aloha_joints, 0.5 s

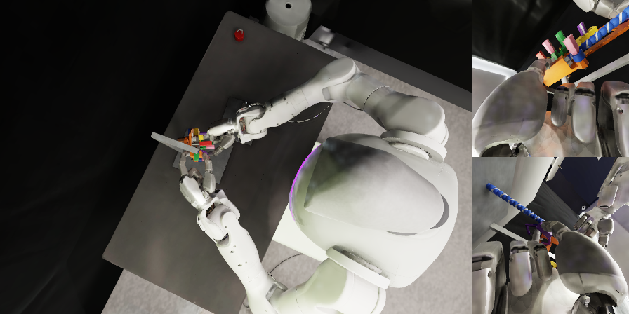R joints 52 -30 12 79 -64 -21 4, 493 59 126, 9 94 -33, -96 17 21, 11, tips -48 -77 195, -45 -94 194, -29 -70 100, -9 -76 95, 8 -85 85. L joints 19 -44 63 111 -77 -10 -10, 491 87 287, 33 -93 -20, 94 34 -3, 32, tips -47 76 195, -46 118 195, -23 78 97, -4 79 90, 17 85 83. Camera 347 107 1089, 4 -9 -100, -90 -44 0
[0.332, -0.763, 1.094, 1.933, -1.349, -0.176, -0.168, 0.33, -0.047, 0.076, 0.195, -0.046, 0.118, 0.195, -0.023, 0.078, 0.097, -0.004, 0.079, 0.090, 0.017, 0.085, 0.083, 0.899, -0.522, 0.208, 1.383, -1.109, -0.359, 0.065, 0.12, -0.048, -0.077, 0.195, -0.045, -0.094, 0.194, -0.029, -0.070, 0.100, -0.009, -0.076, 0.095, 0.008, -0.085, 0.085]

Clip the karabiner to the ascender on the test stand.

[0.332, -0.763, 1.094, 1.933, -1.348, -0.176, -0.168, 0.00, -0.047, 0.076, 0.195, -0.046, 0.118, 0.195, -0.023, 0.078, 0.097, -0.004, 0.079, 0.090, 0.017, 0.085, 0.083, 0.902, -0.519, 0.208, 1.371, -1.109, -0.345, 0.074, 0.00, -0.048, -0.077, 0.195, -0.046, -0.094, 0.195, -0.029, -0.070, 0.100, -0.009, -0.076, 0.095, 0.008, -0.085, 0.085]
